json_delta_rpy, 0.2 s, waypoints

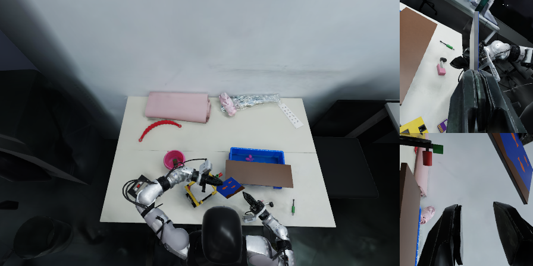R 216 -140 175, 71 68 16, -23 1 97, 31. L 243 -22 253, -16 -97 -20, -86 4 51, 4. Camera 15 51 1146, 47 3 -88, 4 -100 -1

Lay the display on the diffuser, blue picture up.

{"right": {"position": {"x": -10.5, "y": 12.1, "z": 7.2}, "rotation": {"roll": -5.5, "pitch": -7.1, "yaw": 8.0}, "grip": 0.40}, "left": {"position": {"x": 7.4, "y": 5.0, "z": -9.1}, "rotation": {"roll": -2.0, "pitch": 11.5, "yaw": 0.8}, "grip": 0.00}}
